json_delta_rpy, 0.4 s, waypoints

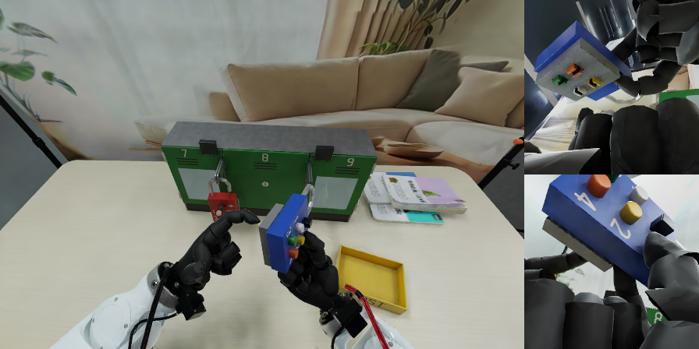R 367 -66 276, 46 3 89, -39 -89 23, 21, tips -3 -137 189, -3 -165 188, -20 -127 109, -5 -129 101, 11 -124 92. L 324 19 275, -36 -71 61, 82 -55 -17, 93, tips -62 75 188, -55 183 194, -34 122 110, -15 126 105, -3 128 97. Camera 161 -12 613, 71 1 -70, 0 -100 -1

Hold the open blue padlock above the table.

{"right": {"position": {"x": 4.0, "y": 2.0, "z": -4.0}, "rotation": {"roll": -7.7, "pitch": -2.5, "yaw": -0.8}, "grip": 0.00, "thumb": {"thumb_x": -1.0, "thumb_y": -0.7, "thumb_z": 0.3}, "index": {"index_x": -0.2, "index_y": -0.4, "index_z": 0.2}}, "left": {"position": {"x": 10.0, "y": 4.0, "z": -4.0}, "rotation": {"roll": 5.4, "pitch": 0.5, "yaw": 0.5}, "grip": 1.00, "thumb": {"thumb_x": 0.6, "thumb_y": 0.4, "thumb_z": 0.2}, "index": {"index_x": 0.8, "index_y": -0.6, "index_z": 0.0}, "ring": {"ring_x": 0.0, "ring_y": 0.0, "ring_z": -0.1}}}
